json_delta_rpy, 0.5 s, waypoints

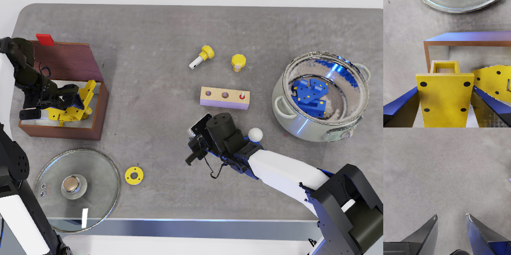R 347 -13 59, 50 49 -72, 70 -71 0, 30. L 399 319 122, 0 -42 -91, 13 90 -42, 52. Camera 2 1 882, 41 0 -91, 1 -100 1

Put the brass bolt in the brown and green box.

{"right": {"position": {"x": 0.0, "y": -0.2, "z": -0.1}, "rotation": {"roll": -0.1, "pitch": 0.1, "yaw": -0.1}, "grip": 0.35}, "left": {"position": {"x": 0.3, "y": 4.8, "z": -37.5}, "rotation": {"roll": 1.3, "pitch": 1.5, "yaw": 0.2}, "grip": 0.12}}
